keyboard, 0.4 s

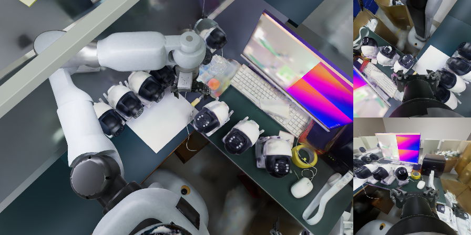R 421 958 -141, 39 57 73, 88 0 -47, 102. L 59 904 320, 11 98 -16, -98 13 13, 102. Camera 1182, 0 96 26, 100 0 0

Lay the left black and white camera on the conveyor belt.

L> d45 f27 s20 i7 e23 j1
